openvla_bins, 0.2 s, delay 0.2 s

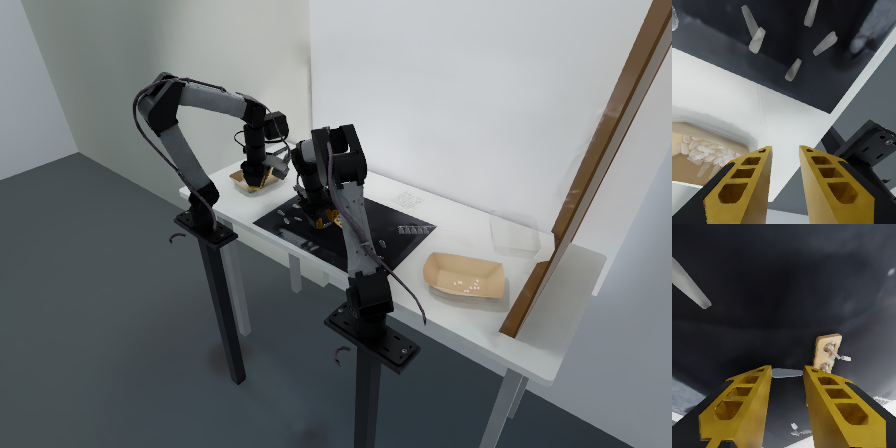R -33 -7 1314, 21 74 64, 83 -48 29, 30. L -234 -121 1352, 0 81 58, -23 56 -79, 25. Camera 777, -1 -81 -58

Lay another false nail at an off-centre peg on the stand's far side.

128 128 128 128 128 128 122 128 128 128 128 128 128 68
